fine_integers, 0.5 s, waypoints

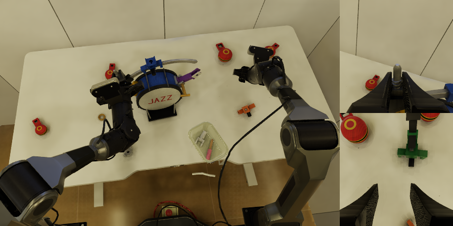R 487 -344 90, 48 -11 -87, -26 -96 -2, 46. L 436 115 227, 98 12 -16, 16 -95 28, 14. Camera -7 -15 868, 43 -3 -90, -7 -100 -1
48742,-34363,9020,29648,-4081,7843,4640,43597,11480,22683,22642,4724,19662,1426

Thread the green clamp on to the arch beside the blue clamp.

49794,-37408,7017,29116,-5058,7709,4676,43611,11487,22685,22649,4719,19662,0
